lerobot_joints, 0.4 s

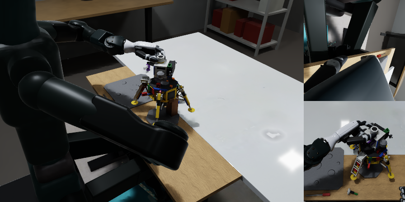R joints -59 -64 110 -17 -78 10 -42, 242 -125 82, -8 69 -71, -13 70 70, 28, tips -29 57 214, -22 101 208, -28 67 143, -46 80 131, -69 90 130. L joints -64 42 -69 -14 -46 11 29, 462 -45 305, 7 -100 -1, 100 7 -1, 28, tips 7 69 218, 1 117 214, 16 74 153, 34 84 140, 58 94 142. Camera -34 -789 747, 42 69 -58, 85 -52 -1
{"right_j1.pos": -58.6, "right_j2.pos": -63.9, "right_j3.pos": 109.9, "right_j4.pos": -16.5, "right_j5.pos": -77.7, "right_j6.pos": 10.1, "right_j7.pos": -42.2, "right_grip.pos": 29, "right_thumb_x.pos": -29.5, "right_thumb_y.pos": 57.3, "right_thumb_z.pos": 214.2, "right_index_x.pos": -22.0, "right_index_y.pos": 101.2, "right_index_z.pos": 207.6, "right_middle_x.pos": -28.0, "right_middle_y.pos": 66.8, "right_middle_z.pos": 143.3, "right_ring_x.pos": -45.8, "right_ring_y.pos": 79.9, "right_ring_z.pos": 130.8, "right_little_x.pos": -69.2, "right_little_y.pos": 89.6, "right_little_z.pos": 130.0, "left_j1.pos": -64.4, "left_j2.pos": 41.6, "left_j3.pos": -68.6, "left_j4.pos": -13.9, "left_j5.pos": -46.1, "left_j6.pos": 11.4, "left_j7.pos": 29.1, "left_grip.pos": 29, "left_thumb_x.pos": 6.8, "left_thumb_y.pos": 69.2, "left_thumb_z.pos": 218.4, "left_index_x.pos": 1.4, "left_index_y.pos": 117.3, "left_index_z.pos": 213.8, "left_middle_x.pos": 15.7, "left_middle_y.pos": 73.5, "left_middle_z.pos": 152.9, "left_ring_x.pos": 34.2, "left_ring_y.pos": 84.2, "left_ring_z.pos": 140.5, "left_little_x.pos": 58.2, "left_little_y.pos": 94.2, "left_little_z.pos": 142.2}

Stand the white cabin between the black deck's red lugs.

{"right_j1.pos": -58.6, "right_j2.pos": -63.9, "right_j3.pos": 109.9, "right_j4.pos": -16.5, "right_j5.pos": -77.7, "right_j6.pos": 10.1, "right_j7.pos": -42.2, "right_grip.pos": 35, "right_thumb_x.pos": -29.6, "right_thumb_y.pos": 57.9, "right_thumb_z.pos": 214.1, "right_index_x.pos": -22.0, "right_index_y.pos": 101.1, "right_index_z.pos": 207.6, "right_middle_x.pos": -27.9, "right_middle_y.pos": 66.8, "right_middle_z.pos": 143.1, "right_ring_x.pos": -45.8, "right_ring_y.pos": 79.9, "right_ring_z.pos": 130.8, "right_little_x.pos": -69.2, "right_little_y.pos": 89.6, "right_little_z.pos": 130.0, "left_j1.pos": -65.9, "left_j2.pos": 41.4, "left_j3.pos": -68.9, "left_j4.pos": -14.4, "left_j5.pos": -48.8, "left_j6.pos": 15.0, "left_j7.pos": 30.4, "left_grip.pos": 0, "left_thumb_x.pos": 6.8, "left_thumb_y.pos": 69.2, "left_thumb_z.pos": 218.4, "left_index_x.pos": 1.4, "left_index_y.pos": 117.2, "left_index_z.pos": 213.8, "left_middle_x.pos": 15.7, "left_middle_y.pos": 73.5, "left_middle_z.pos": 152.9, "left_ring_x.pos": 34.2, "left_ring_y.pos": 84.2, "left_ring_z.pos": 140.5, "left_little_x.pos": 58.2, "left_little_y.pos": 94.2, "left_little_z.pos": 142.2}
